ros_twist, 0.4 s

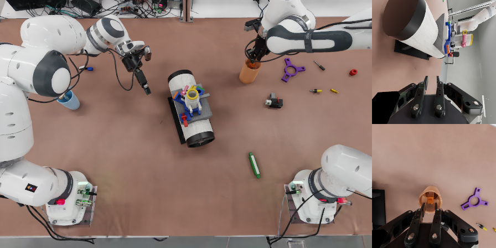R 568 -321 158, -1 -1 -100, 36 -93 0, 27. L 403 187 158, -79 -47 -39, -34 -20 92, 25. Camera -87 14 1038, 35 0 -94, -1 -100 0

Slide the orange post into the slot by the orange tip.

right_twist: {linear: {x: 0.000, y: 0.002, z: -0.025}, angular: {x: 0.01, y: 0.00, z: 0.00}}
right_gripper: {position: 0.027}
left_twist: {linear: {x: 0.000, y: 0.000, z: 0.000}, angular: {x: 0.00, y: 0.00, z: 0.00}}
left_gripper: {position: 0.025}
